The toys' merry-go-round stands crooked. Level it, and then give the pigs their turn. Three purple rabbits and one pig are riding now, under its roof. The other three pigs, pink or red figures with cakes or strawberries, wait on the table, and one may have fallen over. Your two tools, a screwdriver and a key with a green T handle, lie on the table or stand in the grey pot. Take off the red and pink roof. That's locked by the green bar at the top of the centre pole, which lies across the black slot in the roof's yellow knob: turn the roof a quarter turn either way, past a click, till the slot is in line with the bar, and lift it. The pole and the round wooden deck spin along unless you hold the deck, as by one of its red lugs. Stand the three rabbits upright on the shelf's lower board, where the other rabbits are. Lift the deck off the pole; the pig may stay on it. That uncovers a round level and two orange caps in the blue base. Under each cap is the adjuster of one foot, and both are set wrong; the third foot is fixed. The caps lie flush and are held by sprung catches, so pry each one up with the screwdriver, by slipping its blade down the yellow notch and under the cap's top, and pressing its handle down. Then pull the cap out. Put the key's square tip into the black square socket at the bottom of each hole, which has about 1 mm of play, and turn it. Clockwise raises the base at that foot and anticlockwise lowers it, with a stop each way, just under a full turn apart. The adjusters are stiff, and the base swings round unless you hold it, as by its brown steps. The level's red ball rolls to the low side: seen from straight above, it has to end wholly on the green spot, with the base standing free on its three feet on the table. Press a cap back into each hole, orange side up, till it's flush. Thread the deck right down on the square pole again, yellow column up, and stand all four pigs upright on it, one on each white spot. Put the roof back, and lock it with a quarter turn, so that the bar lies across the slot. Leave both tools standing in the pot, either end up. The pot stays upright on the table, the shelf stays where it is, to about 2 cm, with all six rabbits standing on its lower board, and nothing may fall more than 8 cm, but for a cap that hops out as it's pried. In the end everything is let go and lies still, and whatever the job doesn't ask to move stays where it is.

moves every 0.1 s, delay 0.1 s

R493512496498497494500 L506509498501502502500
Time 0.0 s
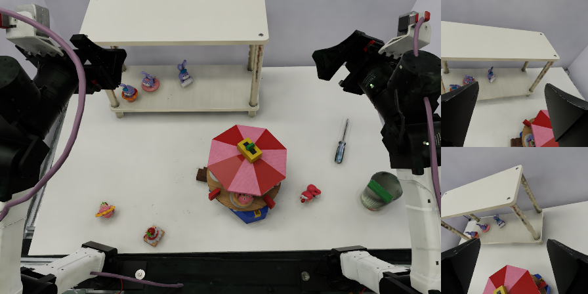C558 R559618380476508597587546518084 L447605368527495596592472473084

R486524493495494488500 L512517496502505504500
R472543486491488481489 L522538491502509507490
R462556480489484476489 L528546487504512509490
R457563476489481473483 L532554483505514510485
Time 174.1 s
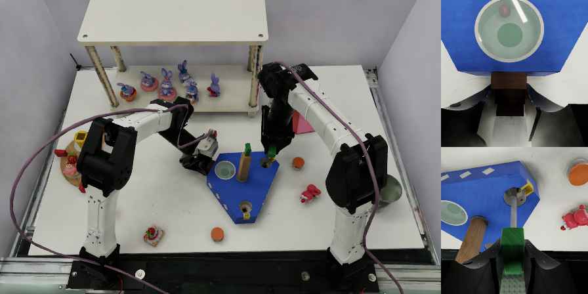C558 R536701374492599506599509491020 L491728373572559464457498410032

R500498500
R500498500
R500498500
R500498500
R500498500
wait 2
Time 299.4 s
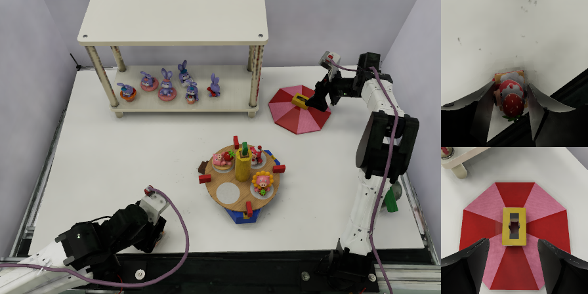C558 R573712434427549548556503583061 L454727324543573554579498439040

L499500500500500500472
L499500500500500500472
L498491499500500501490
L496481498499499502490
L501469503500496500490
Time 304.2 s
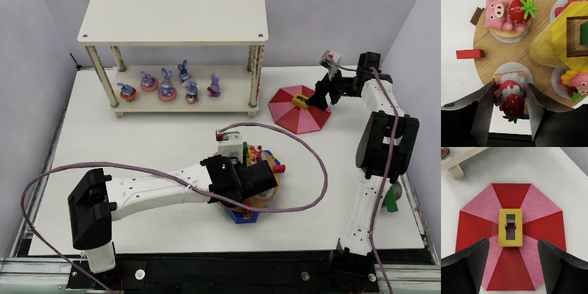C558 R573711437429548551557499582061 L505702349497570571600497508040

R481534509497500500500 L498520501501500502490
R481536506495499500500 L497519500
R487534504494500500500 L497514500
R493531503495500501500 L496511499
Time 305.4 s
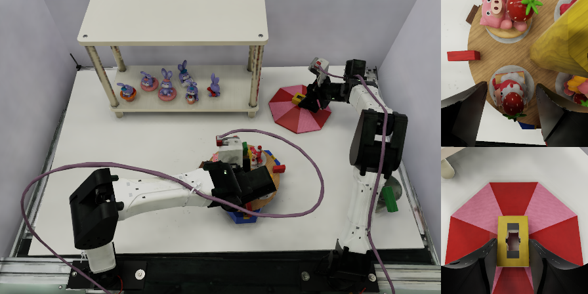C558 R568722439428550548557502582036 L504708349495570572600498508064

R499499501501500500485 L499502499
R499499501501500500485 L499502499
L499502499
L494490491499500503500
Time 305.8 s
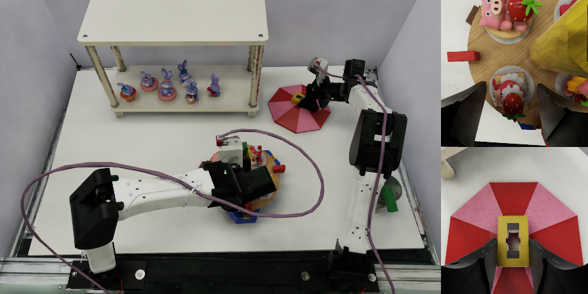C558 R568722439428550549557502582036 L504708349495570572600498508064

L489478484498500505500
L497464482499503503500
L509450483501507498500
L516447494504516492495
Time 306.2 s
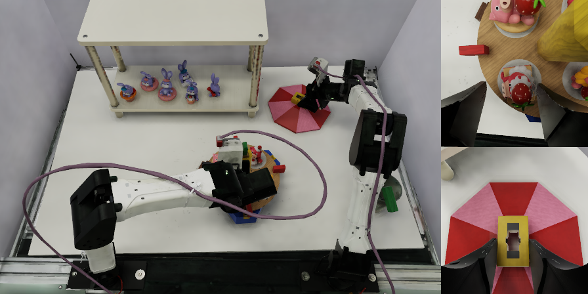C558 R568722439428550549557502582036 L504703346494570571600502506064

L515451502506524489495
L507453509507531487494
L505455511507536485500
L501462513509539485500
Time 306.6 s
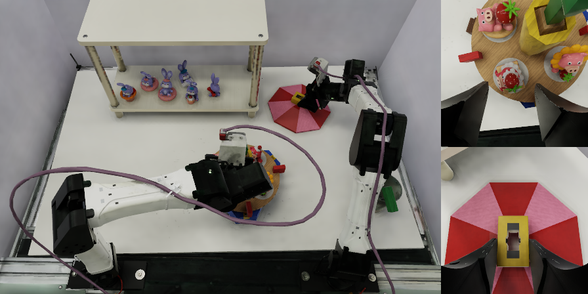C558 R568722439428549549557502582036 L503693347514567573599496484057

L503467512510543486500
L501476509511544487500
L502478508512544487500
L502483505512543487494
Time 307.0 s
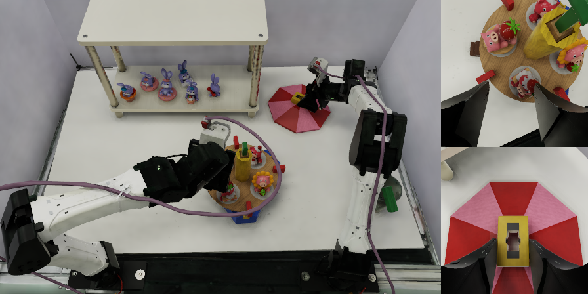C558 R568722439428549549557502582036 L495691352541562567589491455057

L503485501513542487494
L505487498513541487494
L506488496514541486500
L507487494515540486500
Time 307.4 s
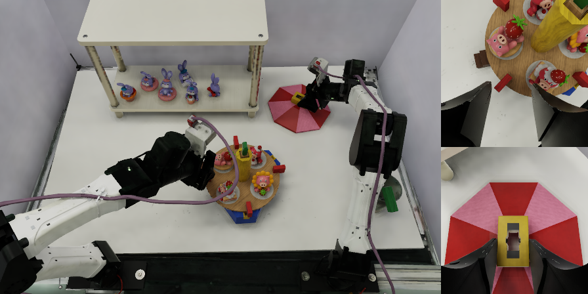C558 R568722439428549549557502582036 L488696356561557555572489432050

L507487493517540485500
L507487491518540485500
L506487490519540484500
L503488489520539484500
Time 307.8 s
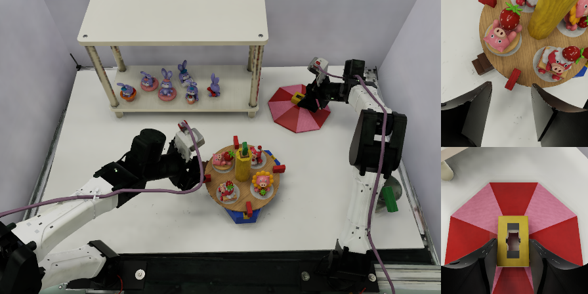C558 R568722439428549549557502582036 L484701357577549541551490415050

L502491488520539484500
L500496488518536485500
L499501489516533486500
L499500491512526488500
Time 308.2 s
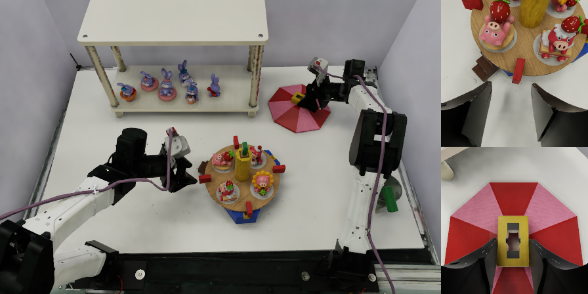C558 R568722439428549549557502582036 L479706358589539525530495405050

L500498493509519490500
L504490492508515491500
L506487491507512492500
L508485491506510493500
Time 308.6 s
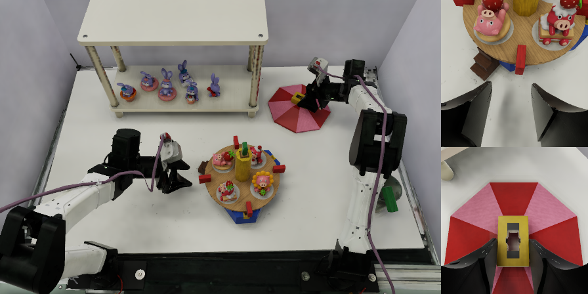C558 R568722439428549549557502582036 L478709358592535519521497402050

L507486492505509493500
L507486493504508494500
L507486492504508494500
L506487493503507494500
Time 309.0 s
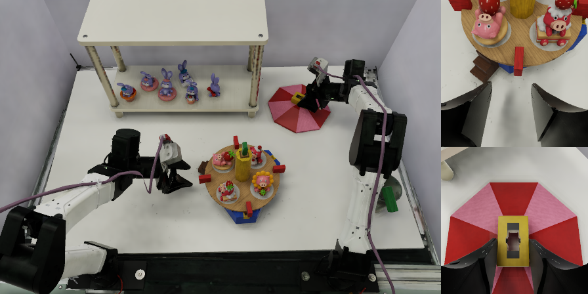C558 R568722439428549549557502582036 L478708358593533517518499402050

L505489494502506495500
L503491495501505496500
L502494497501503498500
L500496499
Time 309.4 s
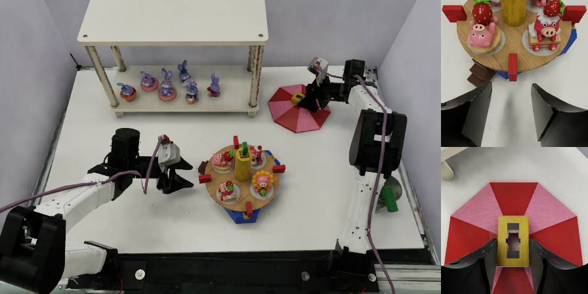C558 R568722439428549549557502582036 L480706356595529512513500401050

L500497500
L500498501
hold
hold
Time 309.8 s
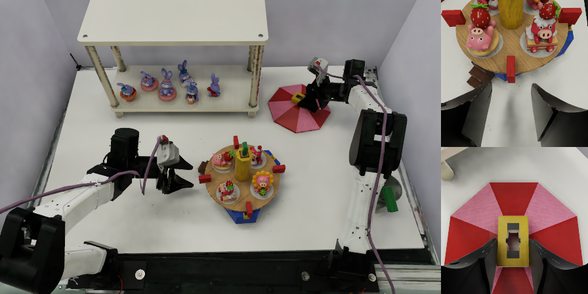C558 R568722439428549549557502582036 L480705356595528512512501401050

hold
R502489496498500500490
R503479493496501500490
R505463490496506499490
R507448491497511499490
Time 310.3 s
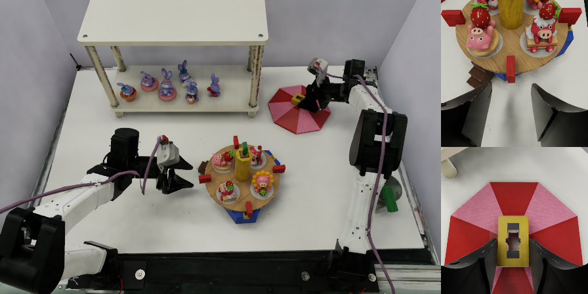C558 R568721437428552547556504583036 L480705356595528512512500401050

R506430482498520499490
R504415476500526499490
R500408467501530499490
R496404468503532499490
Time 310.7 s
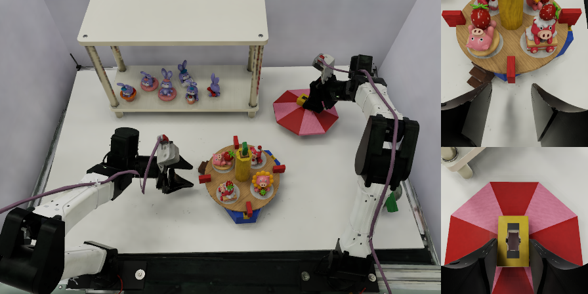C558 R569705425440558554571508570036 L480705356595528512512501401050

R494411465504533499490
R496421461503535500490
R498429458502536501490
R500432456503538501490
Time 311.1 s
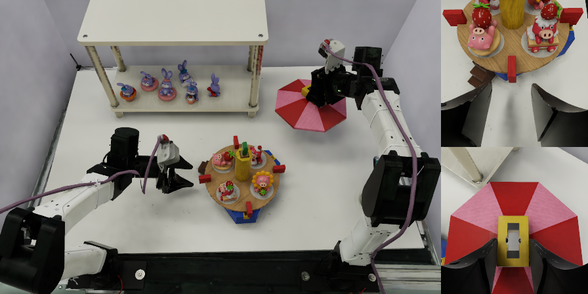C558 R566680410458559569587503550036 L480705356595529513513501401050

R500435460505536502490
R500439462507533502490
R502446471508529503490
R503451479509526503490
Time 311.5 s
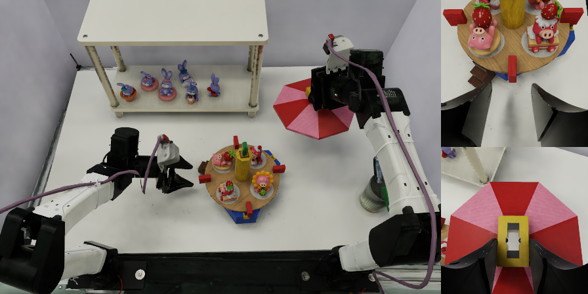C558 R562663393477558578596500528036 L480705357595529513513501401050

R493458487510521503490
R483461491512517503490
R472466491512513504490
R467469491512512505490
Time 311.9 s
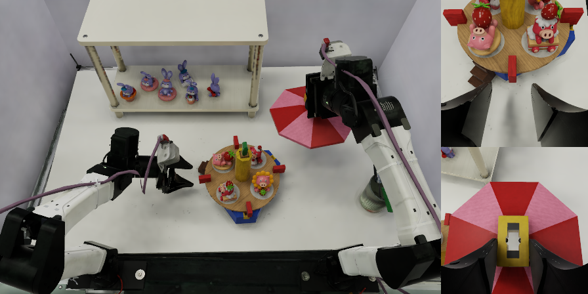C558 R557660385485559580598498520036 L480705357595529513513501401050

R467472491511512505490
R467475491511512506490
R466476491511512506490
R466475491511512507490
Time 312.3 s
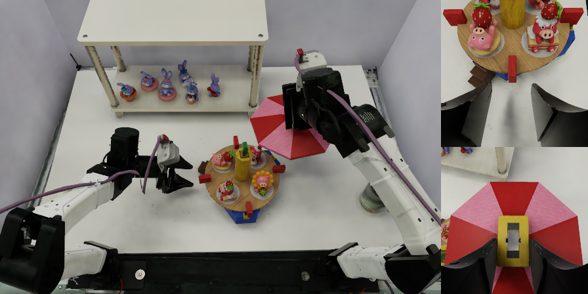C558 R542659377486558580598496521036 L480705357595529513513501401050

R465476491511512507490
R463476493511512508490
R463479495511512508490
R462483497510512509490
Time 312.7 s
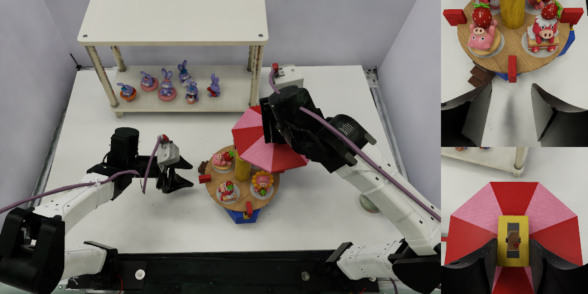C558 R530659368485556581597495522036 L480705357595529513513501401050

R463486497510512509490
R462486497510511509490
R466490500509509509490
R470495503508508509490
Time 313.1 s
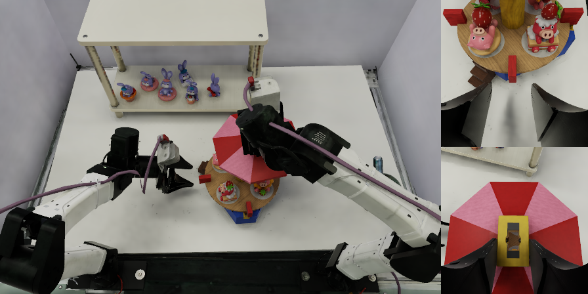C558 R519660363485554583598495521036 L480705357595529513513501401050

R481500508506508508490
R488505510505507506490
R492502512506508506490
R494498512506507505490
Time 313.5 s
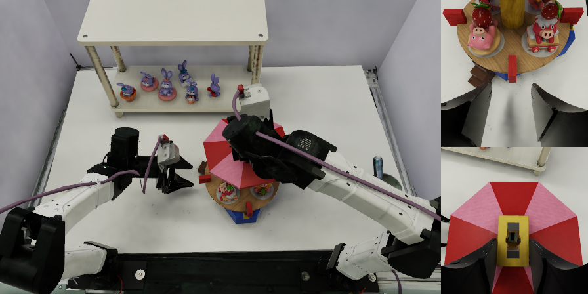C558 R516664361485555582598496521036 L480705357595529513513501401050

R494490512507507506490
R494487512507507507490
R494486511507507507490
R494486511507507507490
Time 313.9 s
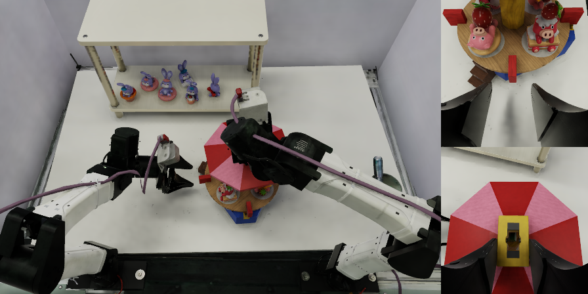C558 R516665361485555582598495520036 L480705357595529513513501401050

R494487511507506506490
R494488510506505505490
R494491508504503504490
R496493505503502503490
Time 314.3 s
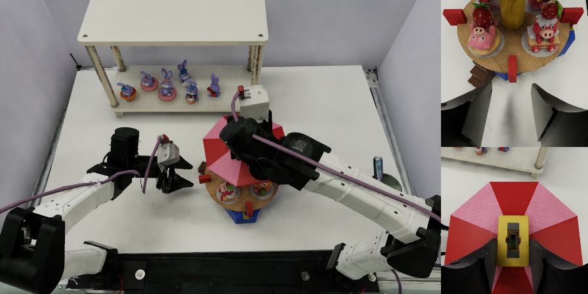C558 R515663364488550586599498515036 L480705357595529513513501401050

R497493502
R499494500
R500496499
hold
